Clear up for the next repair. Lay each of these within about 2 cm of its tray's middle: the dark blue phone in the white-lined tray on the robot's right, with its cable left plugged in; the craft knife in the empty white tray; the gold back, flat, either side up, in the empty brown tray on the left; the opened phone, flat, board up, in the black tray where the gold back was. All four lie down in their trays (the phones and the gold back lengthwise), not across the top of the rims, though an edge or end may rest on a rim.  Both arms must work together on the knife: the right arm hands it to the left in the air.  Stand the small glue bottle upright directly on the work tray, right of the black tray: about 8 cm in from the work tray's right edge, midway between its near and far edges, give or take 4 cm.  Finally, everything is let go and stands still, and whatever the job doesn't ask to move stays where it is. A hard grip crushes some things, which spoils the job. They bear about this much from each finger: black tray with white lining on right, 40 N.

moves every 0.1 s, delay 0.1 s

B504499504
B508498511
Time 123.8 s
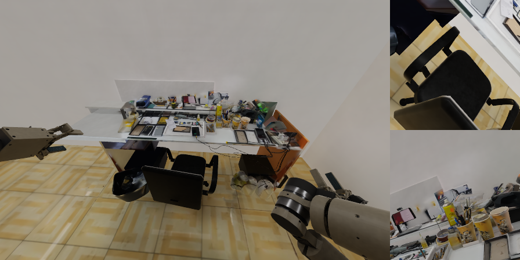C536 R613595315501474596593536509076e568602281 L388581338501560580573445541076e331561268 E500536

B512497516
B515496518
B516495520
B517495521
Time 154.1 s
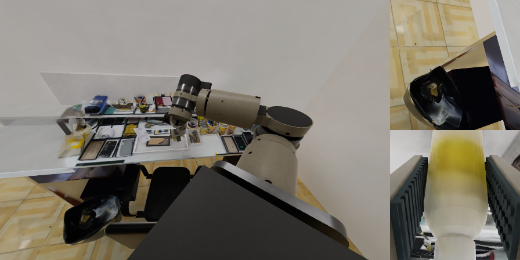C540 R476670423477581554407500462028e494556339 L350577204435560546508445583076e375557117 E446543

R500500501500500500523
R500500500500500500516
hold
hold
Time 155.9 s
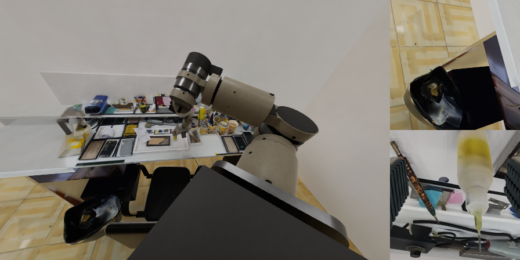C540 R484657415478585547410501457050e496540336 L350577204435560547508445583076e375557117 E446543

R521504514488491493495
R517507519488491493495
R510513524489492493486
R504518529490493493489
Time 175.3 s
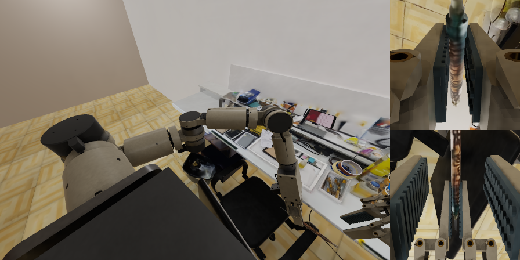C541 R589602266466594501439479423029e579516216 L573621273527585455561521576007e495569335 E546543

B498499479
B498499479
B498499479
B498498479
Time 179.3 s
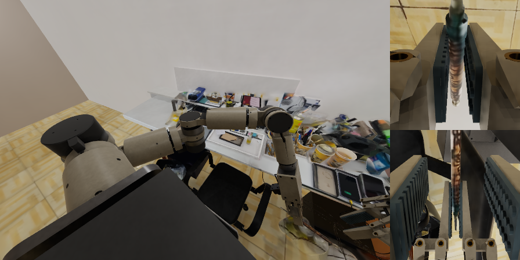C541 R585598267466594501440479423029e575511217 L569616275527585455561521577007e491564336 E546543

B498499479
B498499479
B498499479
B498499479
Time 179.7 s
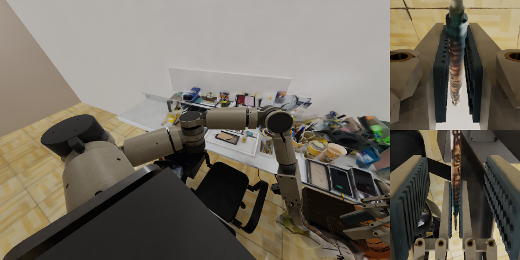C541 R586601268466594501439479423029e577515217 L571620275527585455561521577007e493568336 E546543

B499499479
B499499479
B498499479
B498499479
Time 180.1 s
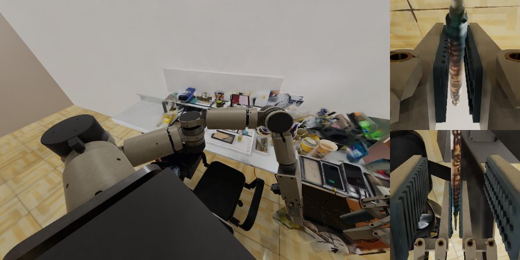C541 R586601268466594501439479423029e577515217 L571620275527585455561521577007e493568336 E546543

B498499479
B498500479
B498500479
B498500479
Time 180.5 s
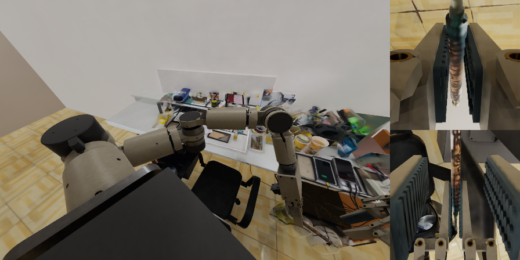C541 R587599267466594501439479424029e577513217 L572618275527585455561521576007e494566336 E546543

B499501479
B500501479
B501502479
B501503479
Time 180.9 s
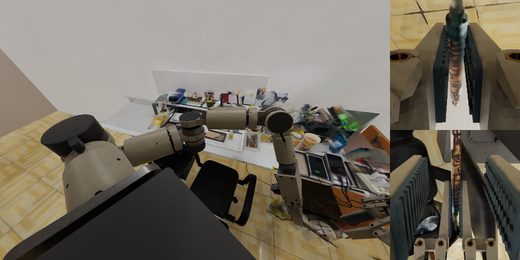C541 R587599267466594501439479424029e577513217 L572618275527585455561521576007e494566336 E546543

B502504479
B502504479
B503504479
B503504480
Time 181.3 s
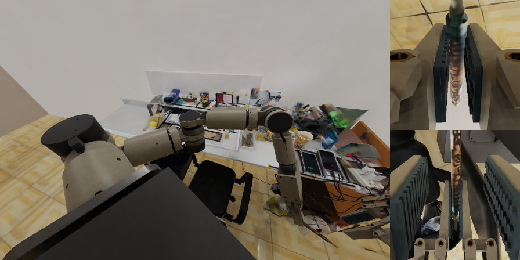C541 R587599268466594501439479424029e577513217 L572618275527585455561521576007e494566336 E546543

B503505480
B503505480
B503505479
B502504479
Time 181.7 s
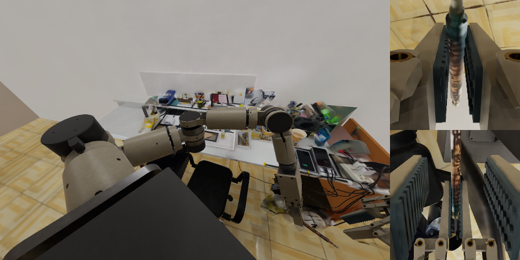C541 R585600268466594501440479423029e575514217 L570619275527585455561521577007e491567336 E546543

B502504479
B502504479
B503504479
B503504479
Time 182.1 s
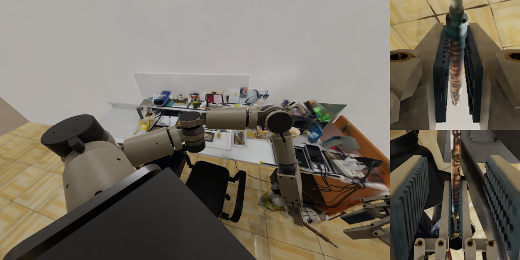C541 R585600268466594501440479423029e575514217 L570619275527585455561521577007e491567336 E546543

B503505479
B503505480
B502505480
B502504480
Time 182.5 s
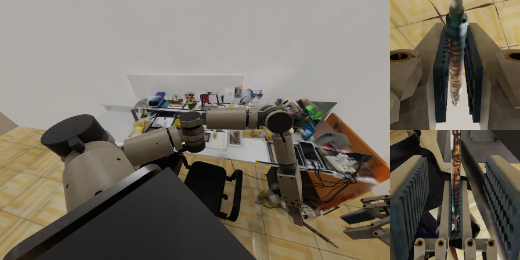C541 R588601265466594501440479423029e578514214 L573619272527585455561521577007e494567333 E546543

B502504479
B503504479
B503504479
B503504479
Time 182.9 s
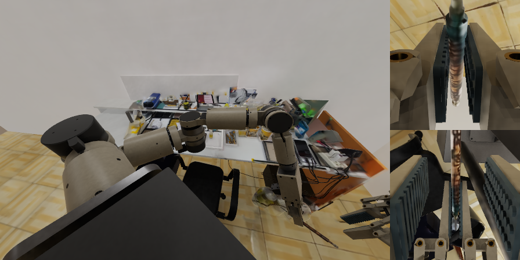C541 R588601264466594501440479423029e578514214 L573619272527585455561521577007e494567333 E546543

B502505479
B502505480
B502505480
B503504480
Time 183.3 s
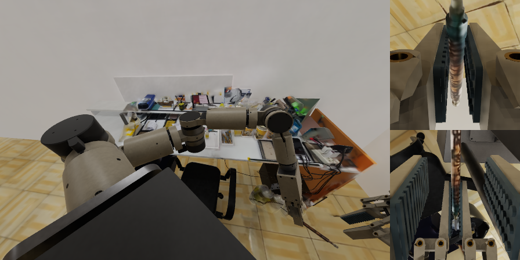C541 R587599265466594501439479423029e578513214 L572618272527585455561521576007e494566333 E546543

B503504480
B503504479
B502504479
B502503485
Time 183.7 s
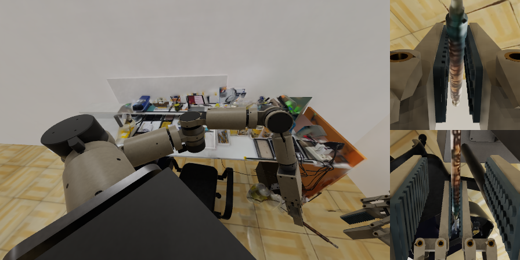C541 R585600268466594501440479423029e576514217 L570619275528585455560521577007e491567336 E546543

B501503490
B500502495
hold
hold
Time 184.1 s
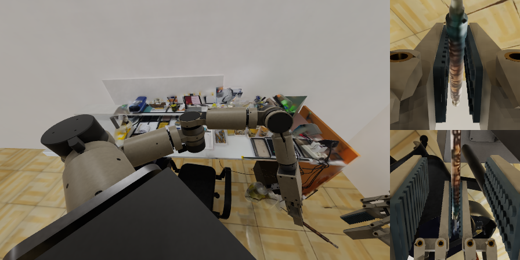C541 R585600268466594501440479423029e576514218 L570619275528585455560521577007e490567336 E546543

hold
L494501508501497500500
L489502517501495500500
L481503528502492500500
L474503537502488501500
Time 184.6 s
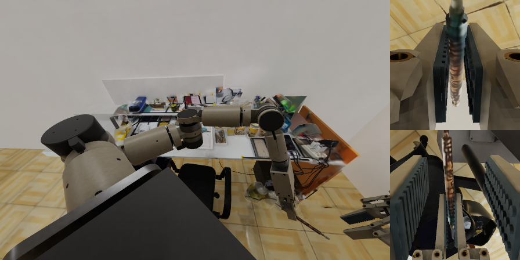C541 R585600268466594501440479423029e576514218 L566620281530586458555520581007e487568343 E546543

L468504548503485501500
L462506556504483501500
L459506559503482500500
L458506560503481500500
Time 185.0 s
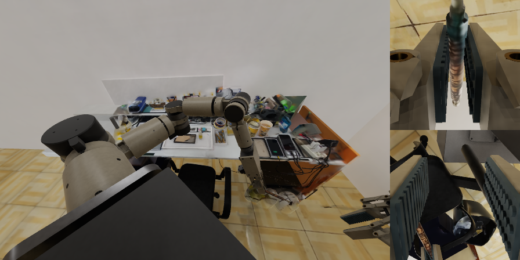C541 R585600268466594501440479423029e576514218 L550622303538588471533517593007e471569362 E546543

L458506561504481501500
L459505561504481501500
L458505559504481501500
L457506559503481501500
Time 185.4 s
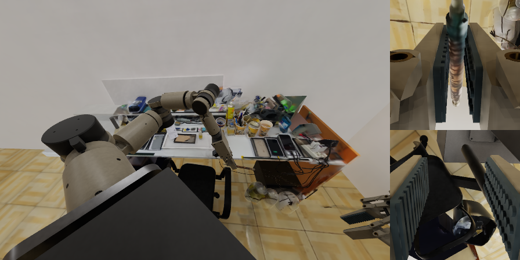C541 R585600268466594501440479423029e576514218 L531625330543590489504511599007e449570376 E546543

L456507559503481501500
L455508558504481501500
L453509556504482501500
L452509554503482501500
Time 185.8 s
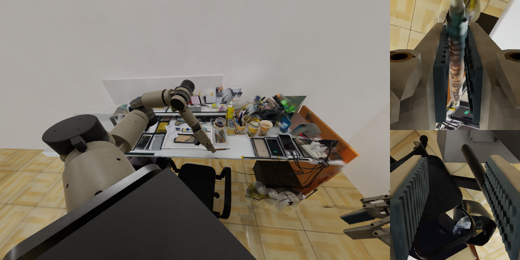C541 R585600268466594501440479423029e576514218 L514627353543590504478506597007e428572381 E546543

L451510553503481501500
L449511553503481501500
L447512551503482501500
L446512549503483502500
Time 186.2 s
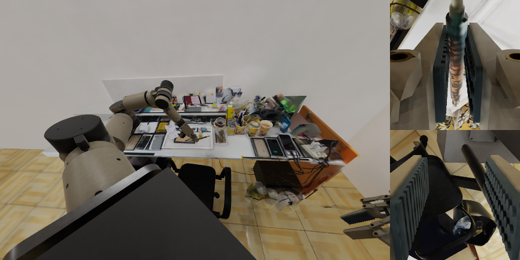C541 R585600268466594501440479423029e576514218 L489633380537590523448500585007e401574378 E546543

L445513547503483502500
L444514546504482501500
L443515545503483501500
L442516543503483501500
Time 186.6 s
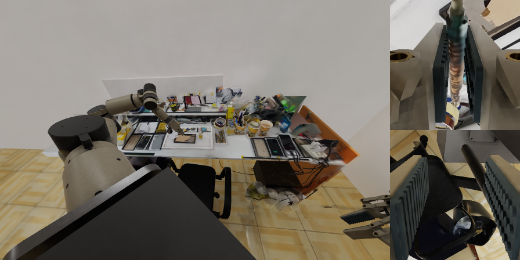C541 R585600268466594501440479423029e576514218 L465638402527589536427495568007e381574369 E546543

L440517541503483502500
L439517540503484502500
L439517539503484501500
L438518538502483501500
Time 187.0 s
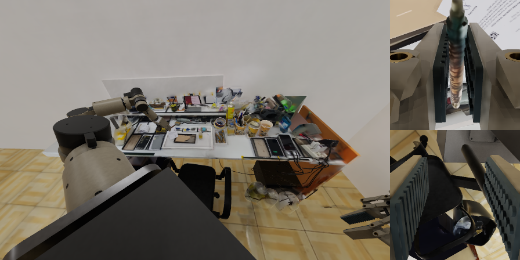C541 R585600268466594501440479423029e576514218 L439646421515587546412491547007e369571360 E546543

L438518538503484501500
L439518538503484501500
L440518537502484502500
L442517536503485502500
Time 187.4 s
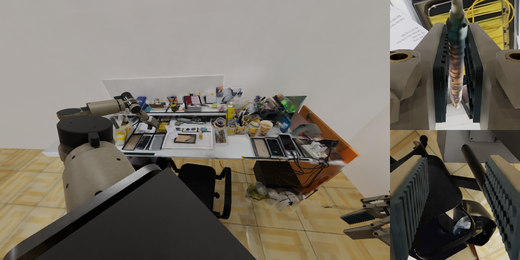C541 R585600268466594501440479423029e576514218 L411653438501585552403488523007e365568356 E546543

L452514530502487501500
L460512525502489500500
L471508519502492501500
L480506512500495501500
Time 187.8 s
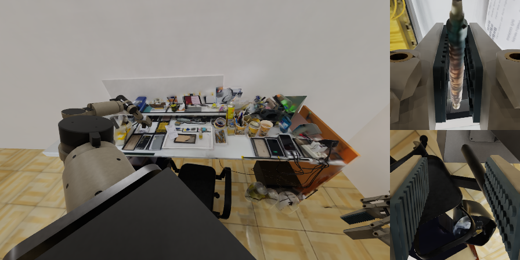C541 R585600268466594501440479423029e576514218 L391659451490583555401486503007e366569358 E546543

L491503507
L498501501
hold
hold
